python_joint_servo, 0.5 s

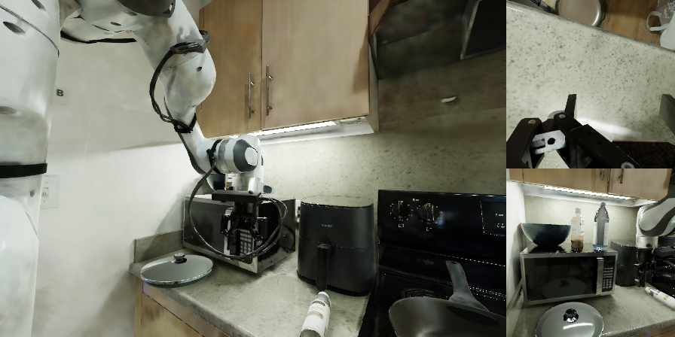R joints -17 1 17 -129 -1 125 -4, 499 -7 162, -9 -1 -100, -8 100 0, 80. Camera -40 -298 377, 90 43 5, 43 -90 2
arm.servo_j([-0.298, 0.023, 0.288, -2.251, -0.020, 2.188, -0.062])
arm.gripper.move(0.080)

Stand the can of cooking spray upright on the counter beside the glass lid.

arm.servo_j([-0.370, 0.054, 0.214, -2.224, -0.047, 2.101, -0.170])
